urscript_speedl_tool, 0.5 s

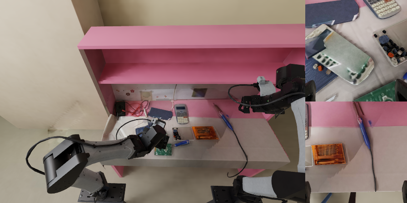R 416 495 385, 1 89 46, 100 2 -4, 98. L 14 705 379, 31 67 67, 91 0 -42, 87. Camera 801, -2 75 66, 100 2 0

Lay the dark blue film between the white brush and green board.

speedl(in_tool([0.000, 0.000, 0.000, 0.00, 0.00, 0.00]), a=5) # right
rq_move(0) # right
speedl(in_tool([0.035, -0.101, 0.049, -0.86, -0.25, 0.90]), a=5) # left
rq_move(57) # left
